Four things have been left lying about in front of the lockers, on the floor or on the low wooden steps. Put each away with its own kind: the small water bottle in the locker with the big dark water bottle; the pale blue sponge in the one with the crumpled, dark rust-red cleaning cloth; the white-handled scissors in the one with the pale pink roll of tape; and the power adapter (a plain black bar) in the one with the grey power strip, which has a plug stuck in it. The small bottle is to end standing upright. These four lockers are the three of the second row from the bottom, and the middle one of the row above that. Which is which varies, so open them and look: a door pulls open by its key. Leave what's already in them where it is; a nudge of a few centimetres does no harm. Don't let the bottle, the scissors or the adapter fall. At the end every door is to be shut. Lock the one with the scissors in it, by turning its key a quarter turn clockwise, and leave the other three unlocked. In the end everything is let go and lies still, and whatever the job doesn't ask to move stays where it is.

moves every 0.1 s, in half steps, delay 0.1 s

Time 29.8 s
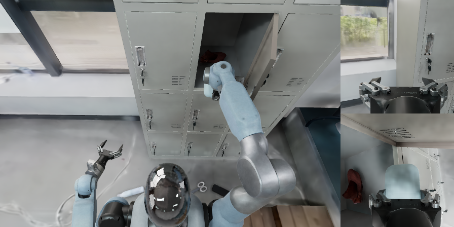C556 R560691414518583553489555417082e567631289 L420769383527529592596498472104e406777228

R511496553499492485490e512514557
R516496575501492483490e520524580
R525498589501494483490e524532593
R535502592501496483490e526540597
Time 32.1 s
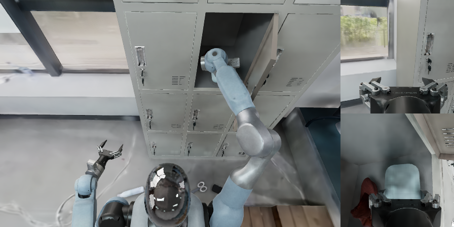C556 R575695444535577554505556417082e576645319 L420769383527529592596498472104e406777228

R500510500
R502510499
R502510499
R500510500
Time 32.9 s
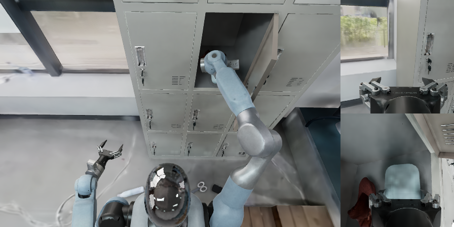C556 R575697444535576554505556417082e577646319 L420769383527529592596498472104e406777228

R500512500
R500514500
R500500500
hold
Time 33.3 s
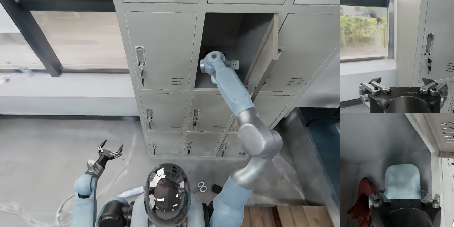C556 R575698444535576554505556418082e577646319 L420769383527529592596498472104e406777228

hold
hold
hold
R500504500502500499519
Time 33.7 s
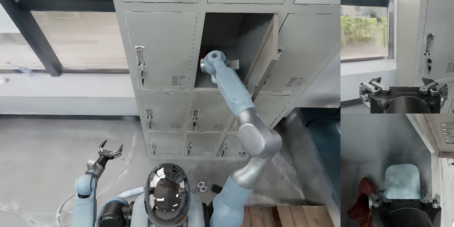C556 R575697444535576554505556417082e577646319 L420769383527529592596498472104e406777228

R500502500502500499519
R499502498500500500516
R501502497500500500505
hold
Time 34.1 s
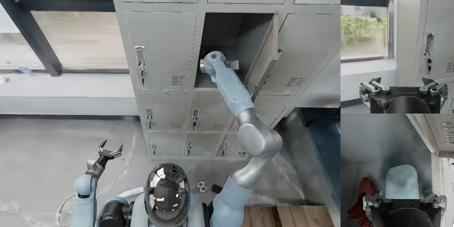C556 R575697444536576555505557418099e577646319 L420769383527529592596498472104e406777228

hold
hold
R487472479
R474444458
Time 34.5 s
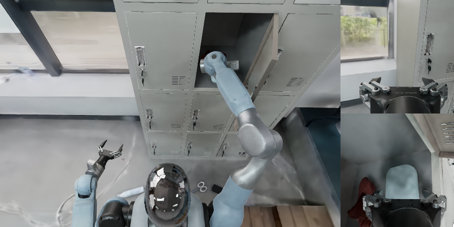C556 R574695441535577553504556417099e577645317 L420769383527529592596498472104e406777228

R477446474
R490474495
R501496502
R501496502
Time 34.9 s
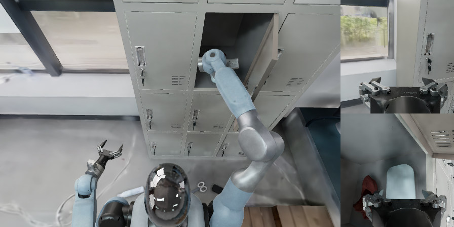C556 R572691439535576555505557418099e577642313 L420769383527529592596498472104e406777228

R501496502
R501496502
R501496502
R501496502
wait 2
R487482498504498505500e506498492
R454434488514488518500e529492465
R407360467530474539500e560486426
R367278428547460552500e586488390
R340204367561448558500e603502365
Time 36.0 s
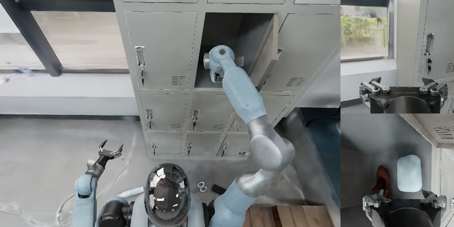C556 R555665433507569572501572431099e586642303 L420769383527529592596498472104e406777228

R398306397538466534500e564506414
R402282343545462534500e567520410
R376210233566442546500e594546383
R416258279556458534500e570536405
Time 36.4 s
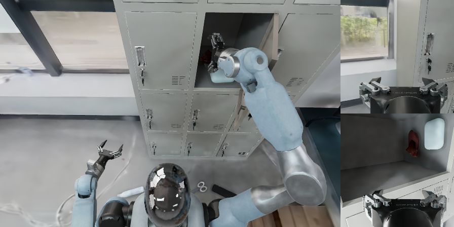C556 R531611398463531588491593464099e601645283 L420769383527529592596498472104e406777228

R436298228555458526500e563550418
R459394324532470515500e541536453
R465330191556458524500e557560431
R477416310532474515500e536540463
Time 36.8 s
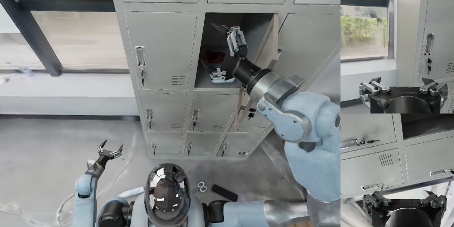C556 R521580353439497579482598490099e614655267 L420769383527529592596498472104e406777228

R491394200550464517500e546560449
R497426160554458516500e552572453
R507444234544470513500e537554465
R505490317529480505500e523540480
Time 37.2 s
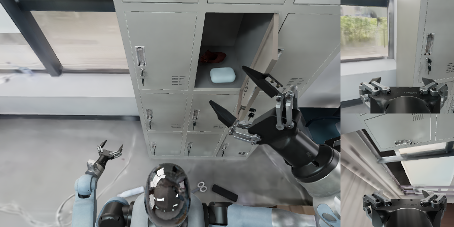C556 R522561294425464556469593518099e622665259 L420769383527529592596498472104e406777228

R504504370520484504500e517530488
R507496401516490503500e512520492
R497506484
R495504504
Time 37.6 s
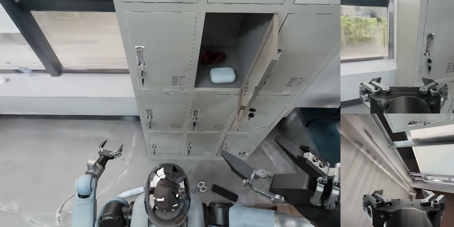C556 R522562278422459547466591524099e626671257 L420769383527529592596498472104e406777228

R497504503
R499504503
R498504501
hold
R511500509497498503500e505506503
R545496534490494514500e518526511
R593490572478488530500e535552522
R638498612468484544500e547578533
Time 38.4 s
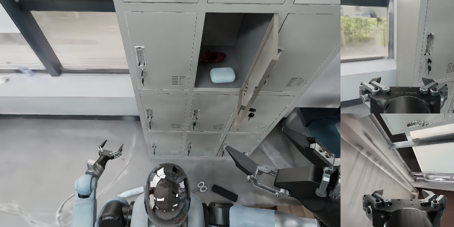C556 R531560284424454547456588515099e629677260 L420769383527529592596498472104e406777228

R674516651457480554500e551602540
R696546684449478561500e550624543
R707586712442476568500e542642543
R698634730437474571500e530656541
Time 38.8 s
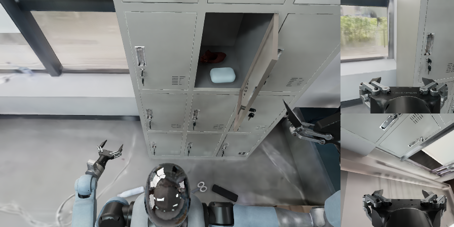C556 R571568318440441554422559478099e637698267 L420769383527529592596498472104e406777228

R610594643461486542500e514594523
R589622641458484539500e503594516
R598678670445474556500e494628521
R587646642457484542500e495602516
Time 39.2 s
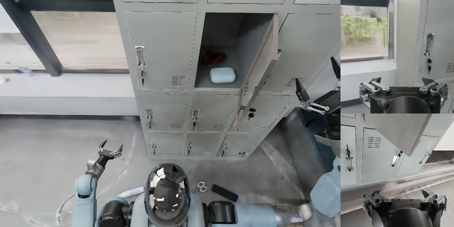C556 R598596353455442568413512452099e639721272 L420769383527529592596498472104e406777228

R536648615461482534500e485588513
R524686618451474544500e475610513
R523738646442472549500e463630510
R487696601456474538500e463602504
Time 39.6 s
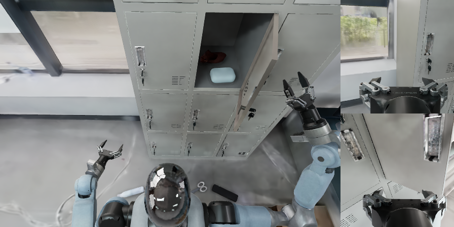C556 R605632378458454578424470442099e636744275 L420769383527529592596498472104e406777228

R473646564466478526500e469572502
R478586535480488515500e482540502
R489530512493496504500e492516501
R494506502
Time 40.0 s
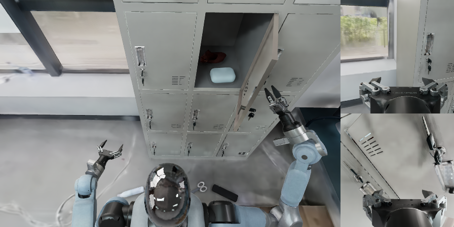C556 R601652387456462581435452441099e631756275 L420769383527529592596498472104e406777228

hold
hold
hold
R490492501501500502460
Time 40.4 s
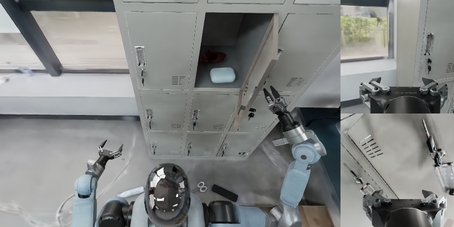C556 R601652387455462581435452441099e631755275 L420769383527529592596498472104e406777228

R480486504501502502460
R470484504499502498460e518464477
R466482505499500498474e520456472
R463482508499502498486
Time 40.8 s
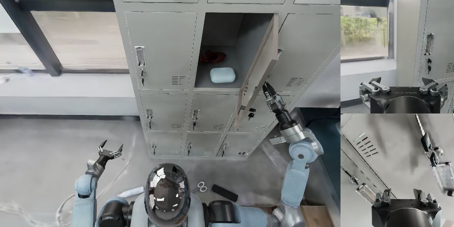C556 R596648388456461581435452442050e633751273 L420769383527529592596498472104e406777228

R461484511500502500494
R453480511499502498500
R451476512499504498500
R446470514499504498500
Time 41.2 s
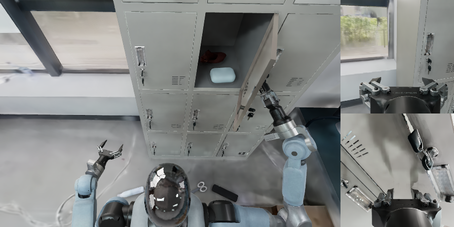C556 R589644390459461583433451444044e636742272 L420769383527529592596498472104e406777228

R445472518499506498500
R446472522499506498500
R447472526499506498500
R452472533499506498500
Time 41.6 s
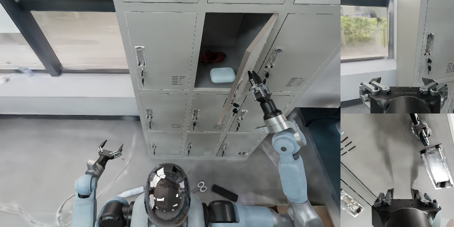C556 R580637395463461584430451447044e639727272 L420769383527529592596498472104e406777228

R455472536499506498500
R461474540497506499500
R466474543497508499500
R473472545497508499500
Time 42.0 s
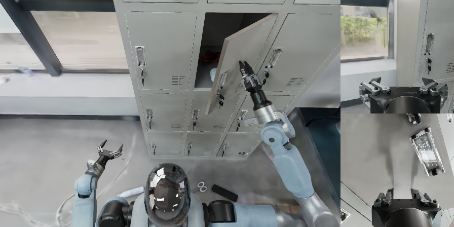C556 R571630402467461586428452450044e639705271 L420769383527529592596498472104e406777228

R475470546497508499500
R483470544500508500500
R483470539500508500500
R491476537498508501500
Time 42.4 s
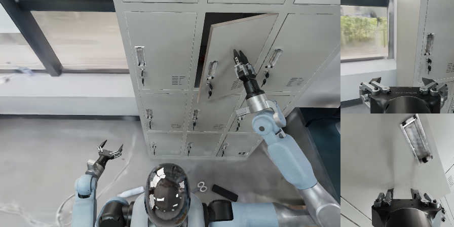C556 R566624410472461588425452454044e635687274 L420769383527529592596498472104e406777228

R492476532500506500500
R497480530500506500500
R498484526500506500500
R501486521500506500500
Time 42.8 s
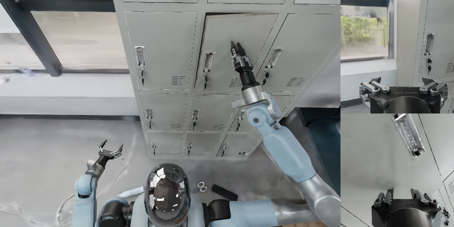C556 R564619416475461589423452457044e631678276 L420769383527529592596498472104e406777228

R501490516
R503496509
R504498505
hold
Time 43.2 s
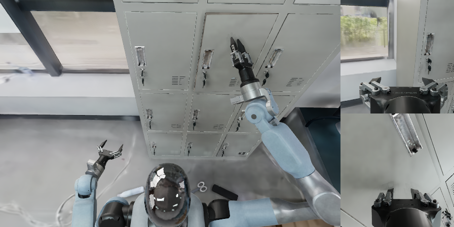C556 R564618418476461589423452458044e630675278 L420769383527529592596498472104e406777228

hold
R502500506
R501500510
R501500510
R501500510
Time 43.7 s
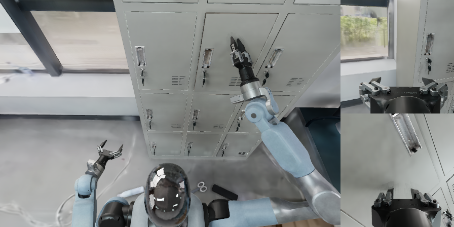C556 R565618419476461589423452459044e629675278 L420769383527529592596498472104e406777228

R501500510
R501500508
R500500500
R500500500500500500500
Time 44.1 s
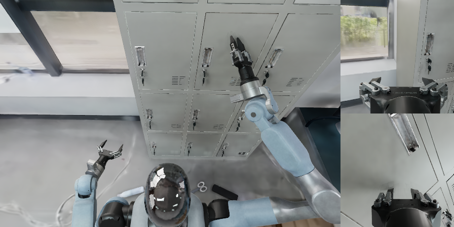C556 R564617419476461589423452458044e629674279 L420769383527529592596498472104e406777228

hold
hold
R501476466
R500454430
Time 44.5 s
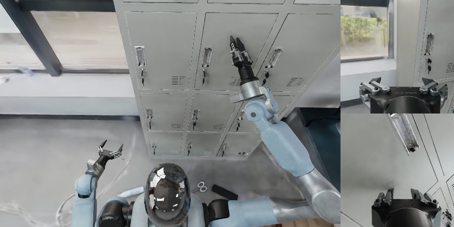C556 R565617418476462589422452459044e629675278 L420769383527529592596498472104e406777228

R496456442
R492482477
R498504501
hold
